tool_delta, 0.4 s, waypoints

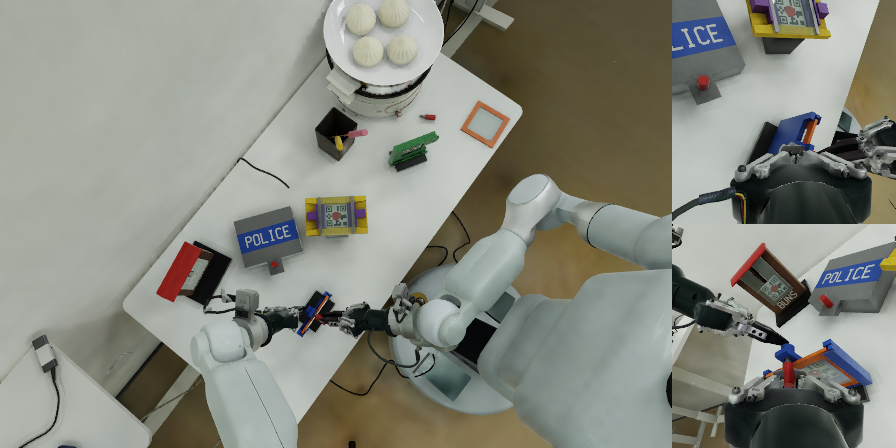R -34 1030 -62, -87 49 1, 41 71 57, 14. L -81 1027 -38, 46 87 20, 89 -43 -16, 0. Camera 1176, 0 99 17, 100 0 0

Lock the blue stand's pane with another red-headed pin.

R507500507500500500486 L500500500500500500500
